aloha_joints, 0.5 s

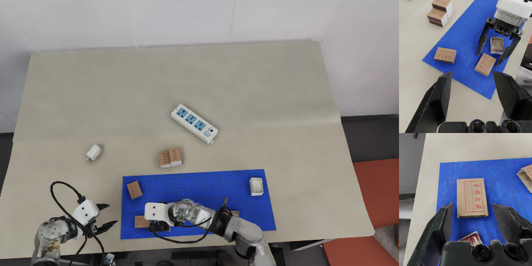R joints -65 -3 69 30 38 25 29, 244 167 18, -4 76 -65, 100 5 -1, 49. L joints 19 103 -11 12 -74 -15 -60, 242 265 120, 43 -65 -62, -83 -56 1, 49. Camera 60 19 1020, 44 -1 -90, 0 -100 1
[0.332, 1.796, -0.191, 0.207, -1.290, -0.254, -1.056, 0.60, -1.134, -0.060, 1.197, 0.516, 0.661, 0.445, 0.509, 0.60]

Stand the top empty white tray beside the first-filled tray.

[0.331, 1.798, -0.191, 0.204, -1.292, -0.258, -1.055, 0.61, -1.136, -0.068, 1.194, 0.492, 0.667, 0.458, 0.504, 0.61]
